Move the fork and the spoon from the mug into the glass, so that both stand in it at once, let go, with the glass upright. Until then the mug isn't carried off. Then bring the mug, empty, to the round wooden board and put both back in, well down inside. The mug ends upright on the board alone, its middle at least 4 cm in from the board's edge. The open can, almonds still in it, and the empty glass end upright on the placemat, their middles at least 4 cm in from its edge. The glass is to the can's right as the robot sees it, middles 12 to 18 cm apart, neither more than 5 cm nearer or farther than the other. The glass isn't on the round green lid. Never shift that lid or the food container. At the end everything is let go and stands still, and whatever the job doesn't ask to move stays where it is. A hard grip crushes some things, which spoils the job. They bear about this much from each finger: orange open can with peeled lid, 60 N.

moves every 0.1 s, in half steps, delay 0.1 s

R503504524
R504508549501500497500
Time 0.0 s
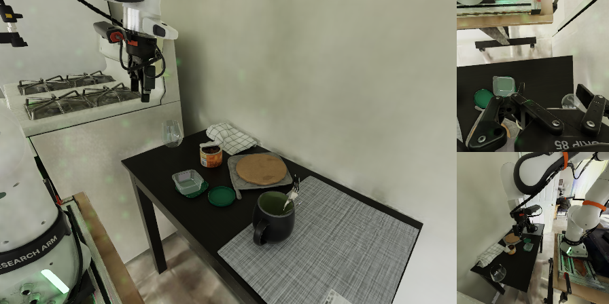C532 R435556410481598496443492582088e398451313

R509528598503500493500
R512546638504500491500
R515570667503502486500
R517586680501502483500
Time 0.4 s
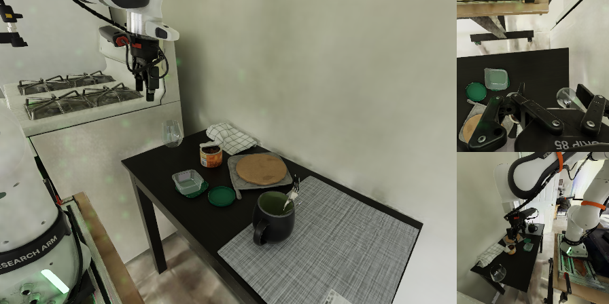C532 R436560424486599500442492581088e404452322

R517598684501502483500
R518602686501502483500
R517602680503502486500
R517602677503504489500
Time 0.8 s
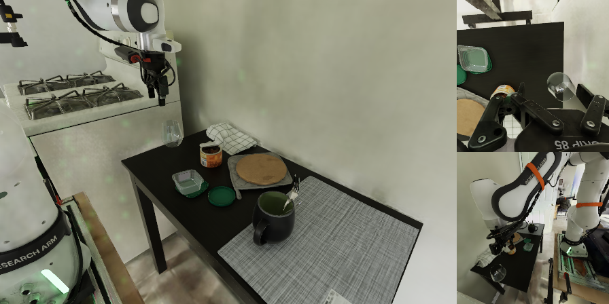C532 R438574448497600501441498581088e418456342

R513588644500504493500
R511572613497504495500
R512544573
R513520544
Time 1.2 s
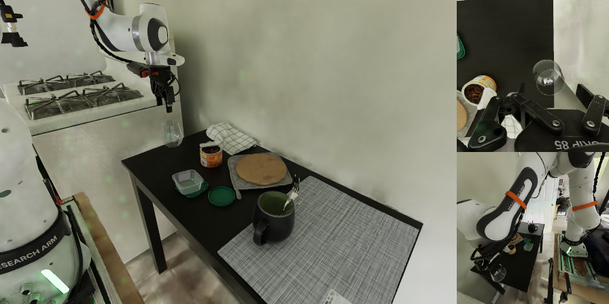C532 R438587465499600500441499581088e427464358

R514502522
R513492510
R508492502
R503496498
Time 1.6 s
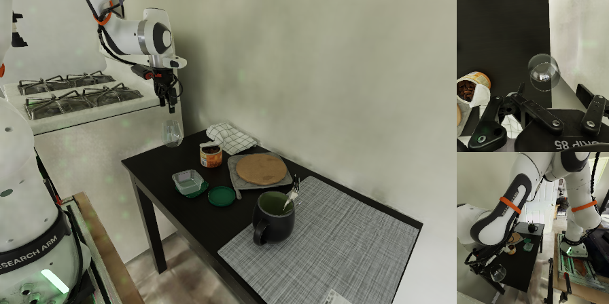C532 R440587468500600501442500581088e429467362

R500502496
R500504496
R500504496
hold
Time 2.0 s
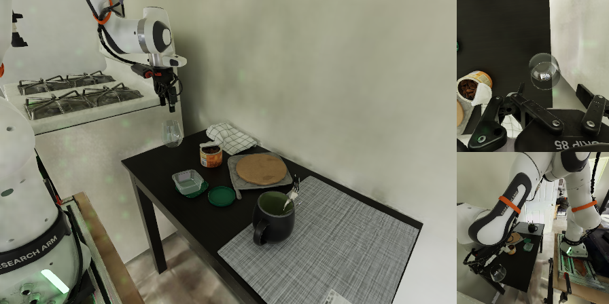C532 R440587468501600500442501582088e429467362

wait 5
R502520508504500500500
R505540516506500499500
R504572518507500500500
R504600518507500500500
R502600515
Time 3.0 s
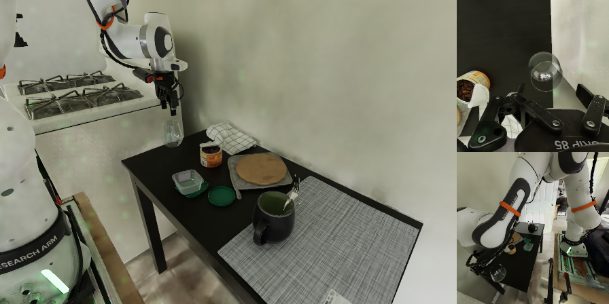C532 R441592469501600501442500581088e430469365

R500590512
R497562507
R497540502500500500500
R497518499500502500494
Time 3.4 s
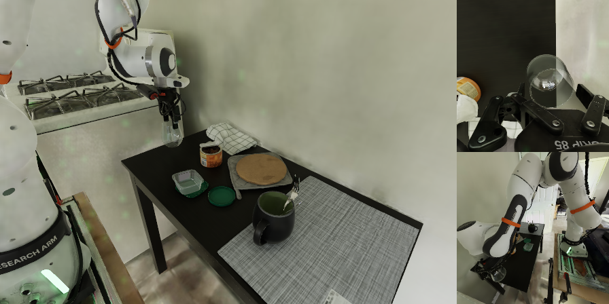C532 R441606469500600501442500581088e433474370

R499504498500502500494
R500498500500502500460
R501496502502500499460
R500496500502500499460
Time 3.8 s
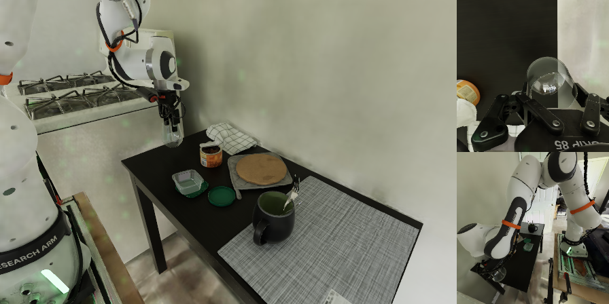C532 R440607468500600500442500581077e433475371

R500496500502500499460
R500496500502500499460
R501496502502500499460
R501496502
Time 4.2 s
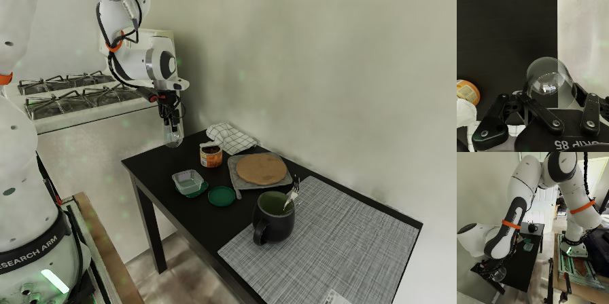C532 R440607468500600500442500581076e433475370

R500496500
R500496500
R500496500
R499478494498502501490
R499460487496502500490
R512424474
R524394459
R559378436
R587376416499498506490
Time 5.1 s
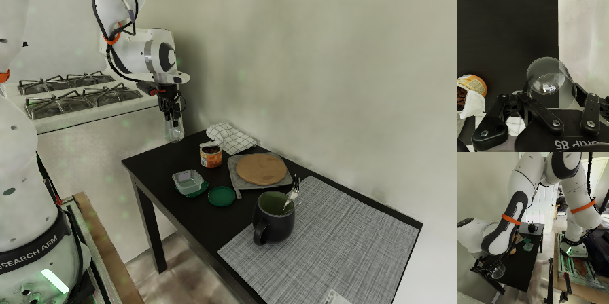C532 R443599467503600499443502582076e431471367

R612396396500496507490
R625418383500496507490
R627446375500496507490
R626462373499496506490
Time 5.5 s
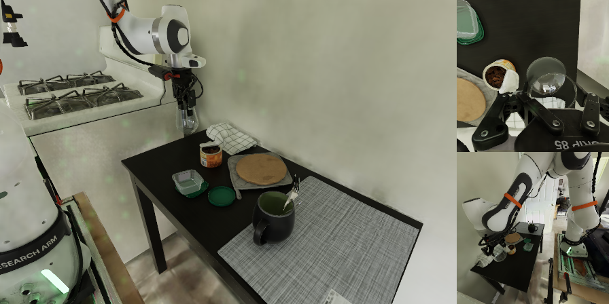C532 R462584455503600500444502583076e431463355

R625476374500496507490
R624484377500494507490
R623490380501494506490
R625496383501494506490
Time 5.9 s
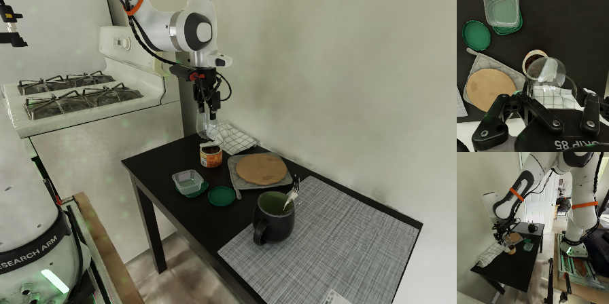C532 R485581436503600499444502583076e432459346

R624502384503494505490
R623506387506494506490
R623510387506494506490
R623514387506496506490
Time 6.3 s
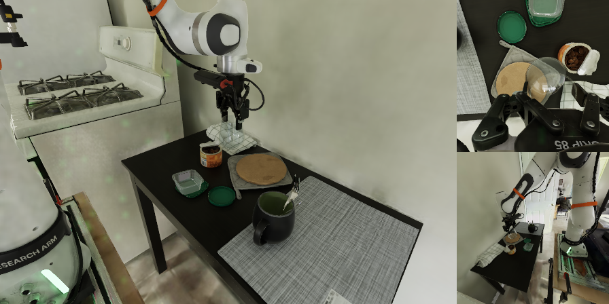C532 R508582415502600498444503583076e436459341

R624518389505496504490
R623526391505494504490
R626530392505494504490
R630534394508494505490
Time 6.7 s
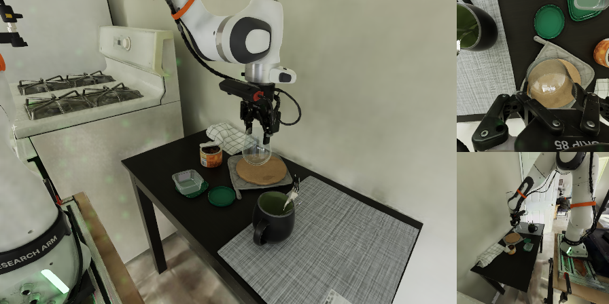C532 R524584396503600497444504583076e440459337

R632534393508494505490
R632536391508494505490
R629536386507494503490
R627538382507494503490
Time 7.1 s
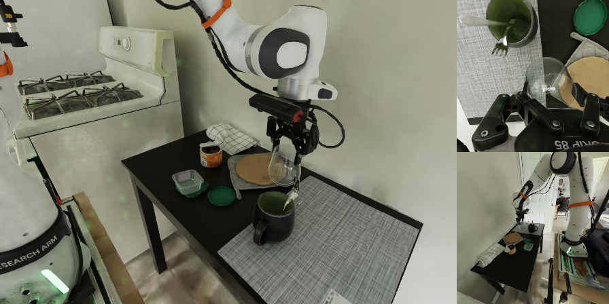C532 R542588376502600498444503583076e448462334

R622538378507494503490
R619538373507494503490
R608538370507496503490
R600540368508496505490
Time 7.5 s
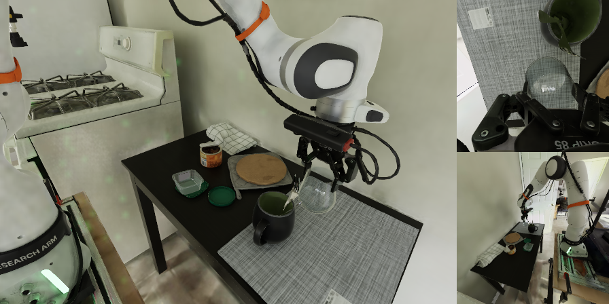C532 R558592353503600497444504583076e457467330

R574542396508494505490
R553546423506494506490
R533536466506494506490
R522524498508494505490
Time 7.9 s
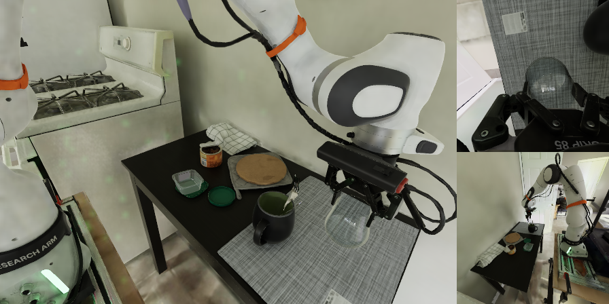C532 R567597334502600497444504583076e464472326

R517512516508494505490
R514506519509494504490
R512504519508496505490
R509506518508496505490
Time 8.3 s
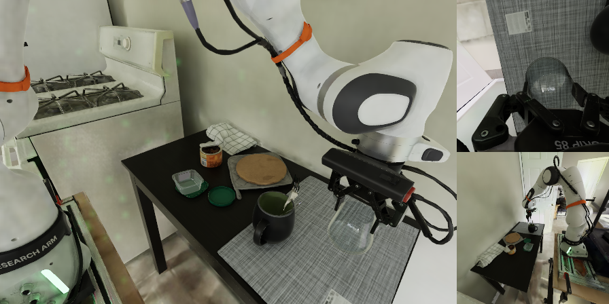C532 R569598333502600498443503582076e466474325

R508506514507496503490
R505506509
R502504503
hold
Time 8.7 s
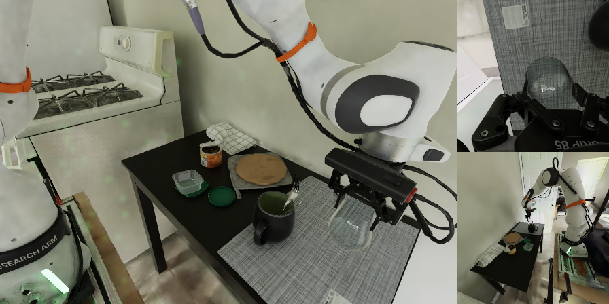C532 R570599335501600500442501581076e467475326

hold
R498498497
hold
hold
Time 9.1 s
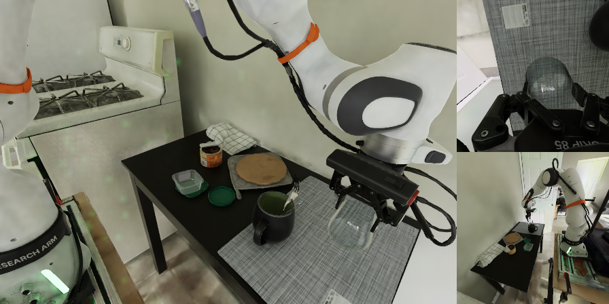C532 R570600335500600501442500581076e467475325

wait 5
R504514500
R510530501500500496490
R507538500
R506544501499500498490
R500536500
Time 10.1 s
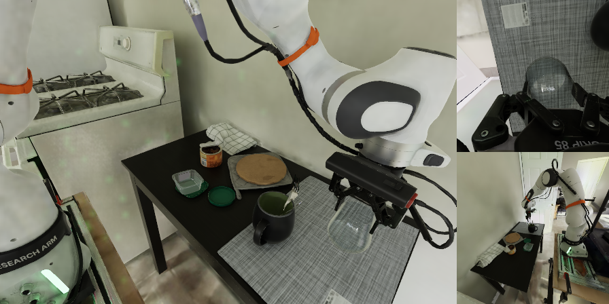C532 R570602335500600500442500581076e468476325

R498524501
R503514501499500498514
R506508501501500497512
R506506501501500497512
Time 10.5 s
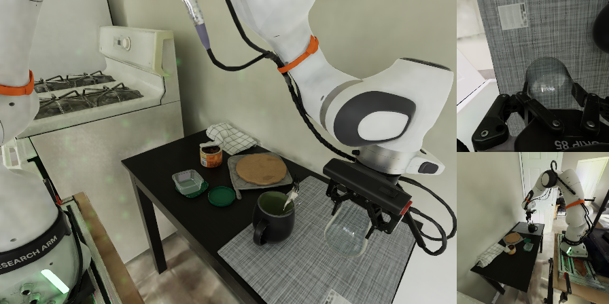C532 R569605335499600500442499581079e469477325

R506506501501500497505
R506506501
R506506501
R503506501
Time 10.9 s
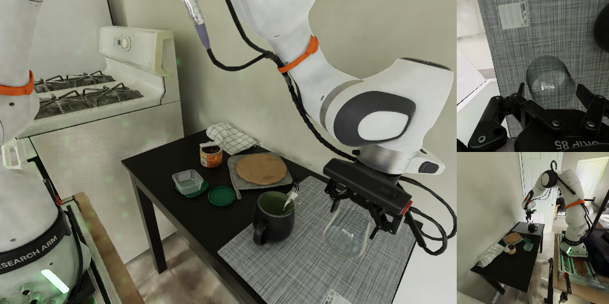C532 R570605335500600500442499581088e469477325

R500508500
R500508500
R497506499
hold
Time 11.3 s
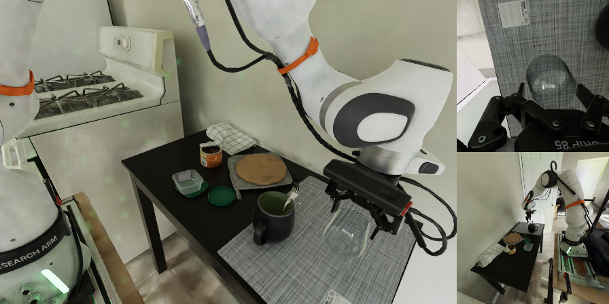C532 R570605335500600501442500581088e469478325

hold
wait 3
R492478498499500503500
R485458498499500506500
R480420498499512506500
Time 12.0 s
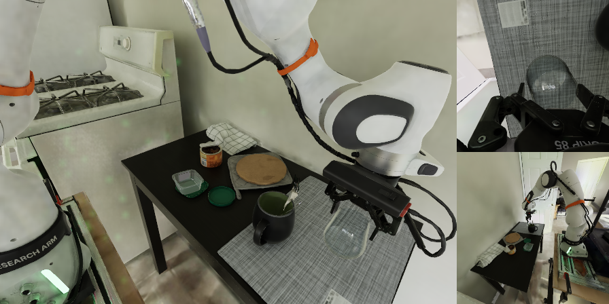C532 R570605335500600501442500581088e469477325

R476384499497522507500
R464374499496546505500
R453378500496566505500
R437404501495584503500
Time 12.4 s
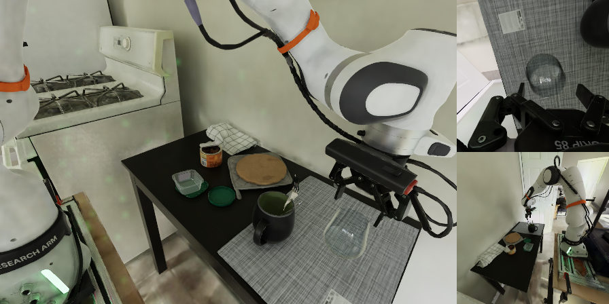C532 R569593335500600501452499587088e464472325

R427428503495596503500
R419450503493604504460
R418460504495608503460
R415466503495608503460
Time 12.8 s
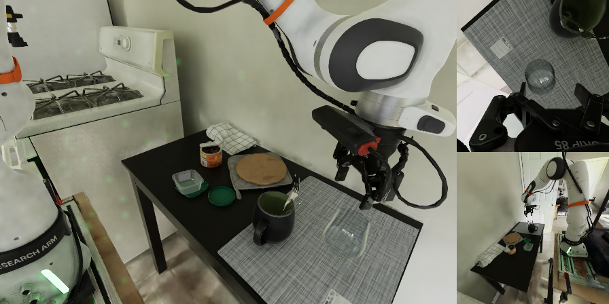C532 R561582337500600500501500600073e454465326

R413468504495610503466
R404470505496606500477
R397472504496602500487
R401480502496584498500
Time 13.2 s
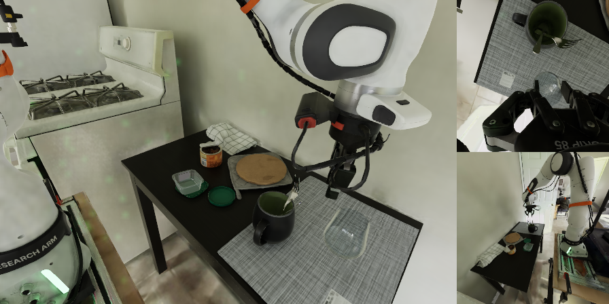C532 R550579339498600499551502586040e446460325

R407486501496566498500
R434488496496542498500
R459490490494524499500
R478490488493514497500
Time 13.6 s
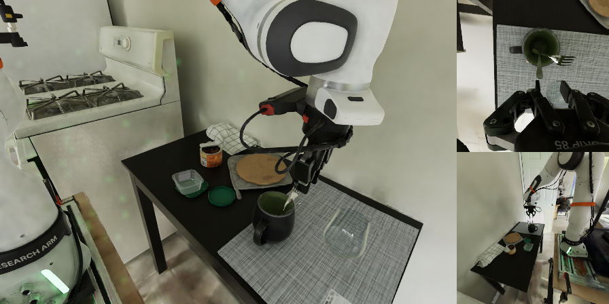C532 R539579341497600501570501571040e438456324

R490490487493508497500
R495492489492506498500
R495492489493506500500
R498492492494504499500
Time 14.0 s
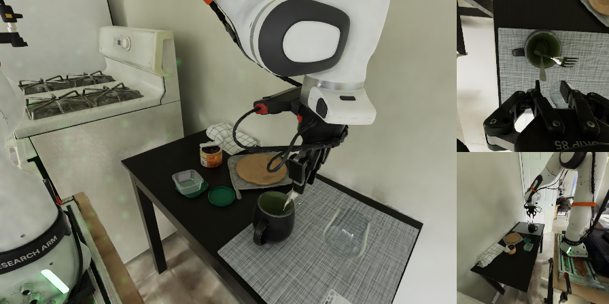C532 R539578340498600499572502569040e436455323

R497494495
R496496498
R496498498
hold
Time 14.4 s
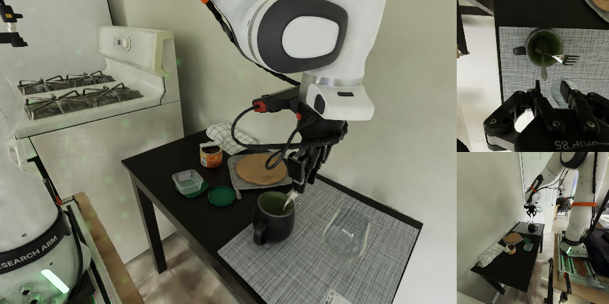C532 R538578339499600498573502568040e435455323

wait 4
R506516501500502500500
R511532503499504498500
R511558503497508499500
R514582503497512499500
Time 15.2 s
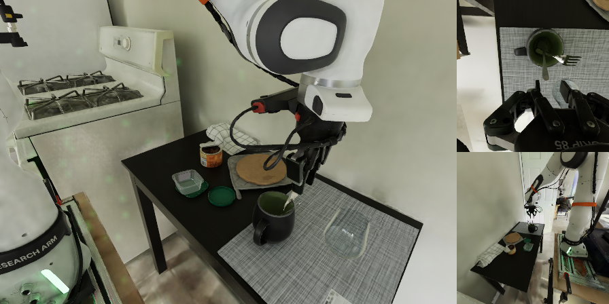C532 R538579339499600498574503567040e436455323

R514586503497510499500
R514580503498506501500
R508562502
R504544502501502502500
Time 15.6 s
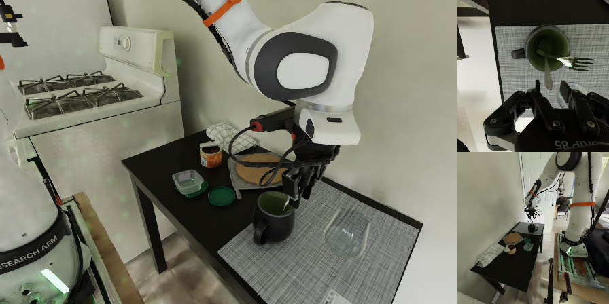C532 R537590338498600495576505565040e441458326

R500528504501502502494
R499516506502502503494
R501510506503502501462
R504510507503502501466
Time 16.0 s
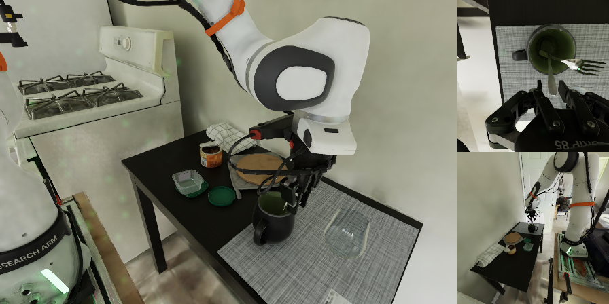C532 R537592338497600495576506565030e443458326

R504510507503502501470
R504508507503502501480
R504508507503502501485
R504508507503502501485
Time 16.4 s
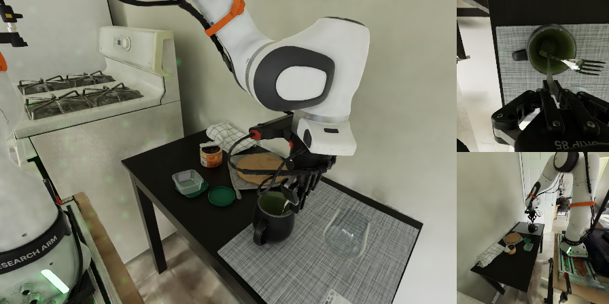C532 R537592338497600495576506565015e443458326

R504508507503502501485
R504508507
R505508504
R505508504
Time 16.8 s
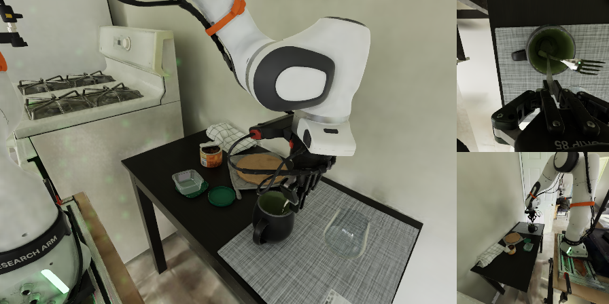C532 R537592338496600496577506564015e443458326

R504508502
R496490498499498503490
R491472494499498506490
R489430486499498506490
R489388478500498507490
